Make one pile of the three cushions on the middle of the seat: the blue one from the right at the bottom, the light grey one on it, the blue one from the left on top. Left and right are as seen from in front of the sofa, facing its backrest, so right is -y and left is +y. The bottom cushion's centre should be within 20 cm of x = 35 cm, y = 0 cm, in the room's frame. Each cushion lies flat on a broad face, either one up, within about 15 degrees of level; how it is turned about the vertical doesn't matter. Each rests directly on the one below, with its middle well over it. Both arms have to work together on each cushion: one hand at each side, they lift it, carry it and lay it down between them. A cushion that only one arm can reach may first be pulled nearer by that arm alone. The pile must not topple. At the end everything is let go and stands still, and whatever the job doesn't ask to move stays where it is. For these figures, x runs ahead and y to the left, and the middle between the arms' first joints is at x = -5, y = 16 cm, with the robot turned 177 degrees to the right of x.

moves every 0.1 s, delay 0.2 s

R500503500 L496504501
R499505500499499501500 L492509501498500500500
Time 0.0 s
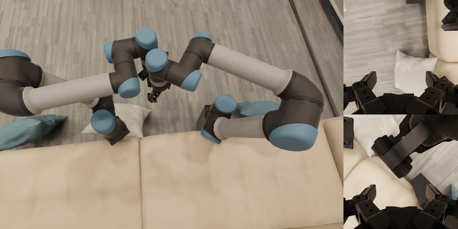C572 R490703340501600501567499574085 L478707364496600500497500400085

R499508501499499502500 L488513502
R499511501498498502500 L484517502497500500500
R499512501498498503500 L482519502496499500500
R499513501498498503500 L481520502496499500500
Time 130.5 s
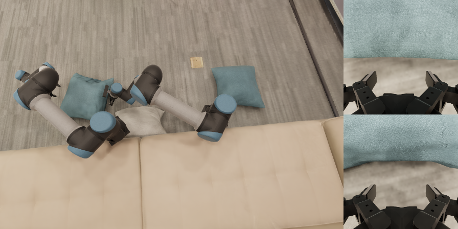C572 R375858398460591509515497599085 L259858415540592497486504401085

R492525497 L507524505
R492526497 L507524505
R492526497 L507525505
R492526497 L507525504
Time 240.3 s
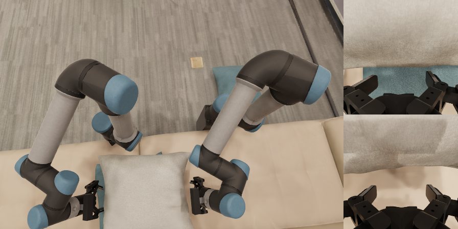C572 R526732228465594503492494599085 L423736221543590510508507401085

R483491501497497498500 L493507485498496495500
R483490501497497498500 L493507485498496495500
R482490501496497497500 L493508484497496495500
R481490501496496496500 L493508483497496494500
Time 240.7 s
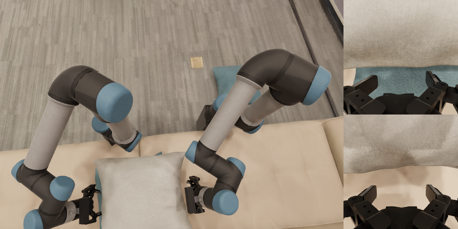C572 R522731228468595500487496599085 L420738216546588510513504401085

R479489501495496496500 L492509481496496494500
R478489500495495496500 L492509481496496493500
R478489501495495496500 L492510481496495493500
R478489501495495496500 L492510481496495493500
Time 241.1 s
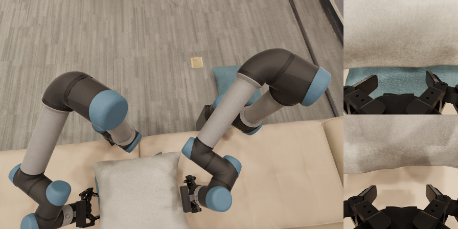C572 R519730228473596496483499599085 L418740212549587509517501401085

R478489501495496496500 L492510481496495493500
R482490500496497497500 L494507485497497495500
R486497500497498499500 L497509490498498496500
R490502500 L499511495
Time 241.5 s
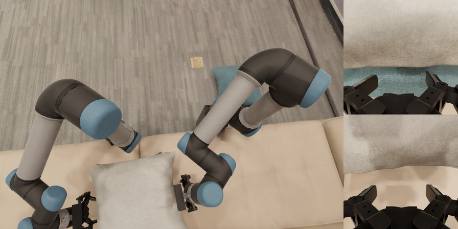C572 R516728228477597492480503598085 L416742208553585508520497402085

R492507501 L501513498
R494510501 L502514499
R495512501 L503515501
R496513501 L503515501
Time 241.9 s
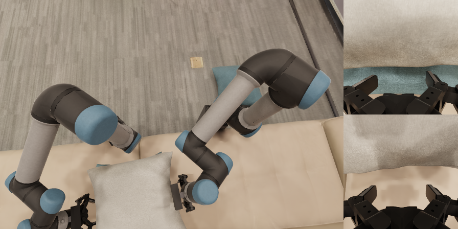C572 R514729228478597490478505597085 L414745206554584508522495403085

R496512501 L503514502
R496511501 L503513502
R496510502 L503511502
R496509502 L503510502
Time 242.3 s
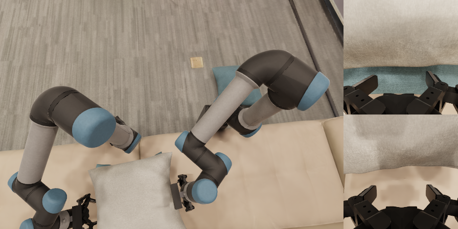C572 R513732228478597489478506597085 L414748206554584507522495403085

R497509502 L503509503
R497508502 L503509503
R497507501 L504508503
R497507501 L503507503
